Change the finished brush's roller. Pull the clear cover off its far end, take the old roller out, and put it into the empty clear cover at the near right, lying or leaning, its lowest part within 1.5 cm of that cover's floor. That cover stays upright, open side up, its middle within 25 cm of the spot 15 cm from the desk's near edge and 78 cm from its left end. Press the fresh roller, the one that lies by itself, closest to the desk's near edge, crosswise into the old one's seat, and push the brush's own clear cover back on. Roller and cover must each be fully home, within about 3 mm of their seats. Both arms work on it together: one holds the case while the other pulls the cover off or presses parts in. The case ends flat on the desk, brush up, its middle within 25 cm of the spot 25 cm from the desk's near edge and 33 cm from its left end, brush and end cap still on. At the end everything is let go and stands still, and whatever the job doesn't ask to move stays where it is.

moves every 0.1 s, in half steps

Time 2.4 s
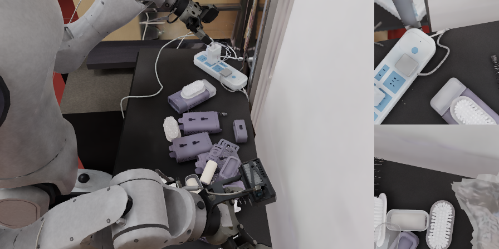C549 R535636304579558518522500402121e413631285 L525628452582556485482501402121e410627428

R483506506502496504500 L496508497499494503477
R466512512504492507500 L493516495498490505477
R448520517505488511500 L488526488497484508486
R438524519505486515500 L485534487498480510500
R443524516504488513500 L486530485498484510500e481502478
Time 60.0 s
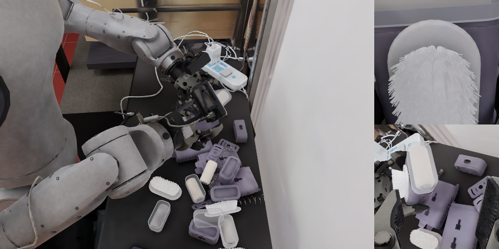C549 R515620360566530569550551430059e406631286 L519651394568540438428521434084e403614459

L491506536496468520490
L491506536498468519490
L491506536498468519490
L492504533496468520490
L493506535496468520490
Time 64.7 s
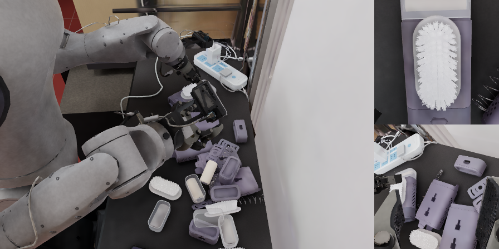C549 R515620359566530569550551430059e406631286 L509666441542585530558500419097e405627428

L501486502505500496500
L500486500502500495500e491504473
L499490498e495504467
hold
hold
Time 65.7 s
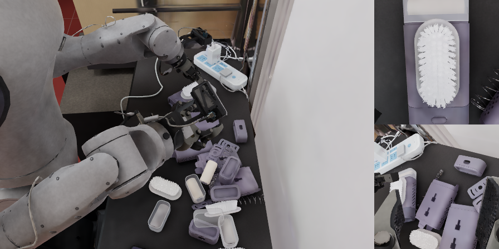C549 R515620359566530569550551430059e406631286 L509664441545584531559499419097e404627424

hold
hold
hold
hold
hold
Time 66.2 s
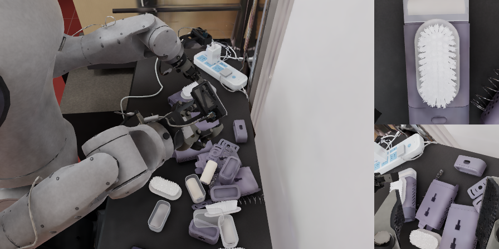C549 R515620359566530569550551430059e406631286 L509664441545584531559499419097e404627424

hold
hold
hold
hold
hold
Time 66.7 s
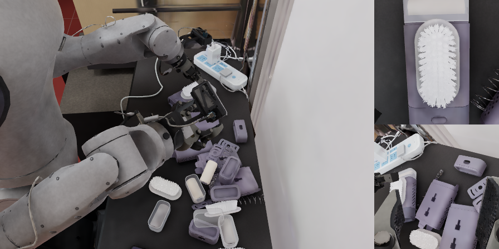C549 R515620359566530569550551430059e406631286 L509664441545584531559499419097e404627424

done
